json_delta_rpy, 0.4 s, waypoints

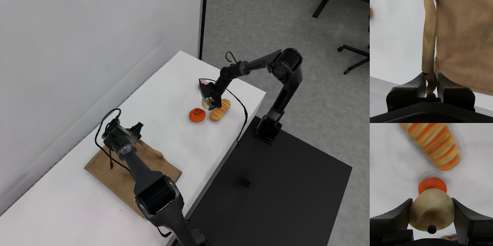R 299 -270 119, 24 20 -95, -78 62 -6, 59. L 422 124 209, 25 -35 -90, 5 93 -35, 16. Camera 13 324 1021, 30 -41 -86, -81 -59 0

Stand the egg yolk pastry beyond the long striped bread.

{"right": {"position": {"x": 37.4, "y": -50.6, "z": -35.8}, "rotation": {"roll": 0.5, "pitch": 3.7, "yaw": -8.7}, "grip": 0.55}, "left": {"position": {"x": -2.3, "y": -3.4, "z": 49.4}, "rotation": {"roll": -3.3, "pitch": 1.1, "yaw": 2.2}, "grip": 0.11}}
